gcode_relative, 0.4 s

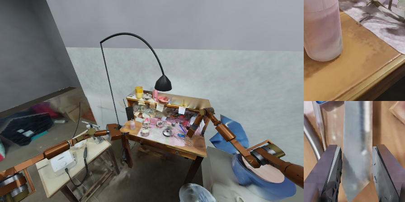R 644 -342 162, 8 9 -99, 74 -67 0, 15. L 687 234 193, 52 -76 -39, -82 -57 0, 84. Base. Camera 68 -2 875, 85 0 -52, 0 -100 0

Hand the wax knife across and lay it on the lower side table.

T1 G91 G1 X-55.6 Y24.4 Z53.2 A0.0 B-0.5 C4.5 S0.0
T2 G91 G1 X-40.0 Y-13.5 Z18.1 A5.1 B1.6 C-9.3 S83.7
M100 (base) 0.0 0.0 0.1
